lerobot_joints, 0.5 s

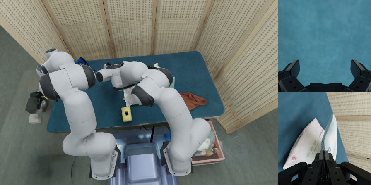R joints 41 44 -2 -90 -72 126 -12, 662 104 124, 68 -44 -58, 48 -32 82, 1. L joints -2 27 32 -112 -10 120 -18, 484 524 126, -24 -4 -97, 14 -99 0, 85. Camera -171 0 1114, 51 -1 -86, -4 -100 -2
{"right_j1.pos": 40.9, "right_j2.pos": 43.7, "right_j3.pos": -1.5, "right_j4.pos": -90.4, "right_j5.pos": -71.7, "right_j6.pos": 125.8, "right_j7.pos": -12.2, "right_grip.pos": 2, "left_j1.pos": -2.3, "left_j2.pos": 26.7, "left_j3.pos": 32.2, "left_j4.pos": -111.6, "left_j5.pos": -10.4, "left_j6.pos": 120.5, "left_j7.pos": -17.9, "left_grip.pos": 100}

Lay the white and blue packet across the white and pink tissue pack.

{"right_j1.pos": 42.9, "right_j2.pos": 49.0, "right_j3.pos": -1.9, "right_j4.pos": -89.0, "right_j5.pos": -74.0, "right_j6.pos": 125.4, "right_j7.pos": -6.7, "right_grip.pos": 0, "left_j1.pos": -2.3, "left_j2.pos": 26.7, "left_j3.pos": 32.2, "left_j4.pos": -111.6, "left_j5.pos": -10.4, "left_j6.pos": 120.5, "left_j7.pos": -17.9, "left_grip.pos": 100}
